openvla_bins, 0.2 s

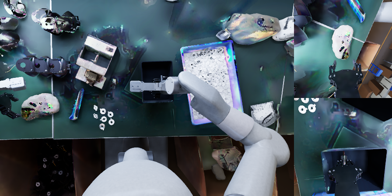R 22 -43 848, -36 0 93, -4 -100 -1, 8. L -559 39 764, 11 32 94, 40 85 -33, 71. Camera 877, 6 1 -100

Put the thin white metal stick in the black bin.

128 127 131 129 128 127 85 127 130 134 128 128 128 255
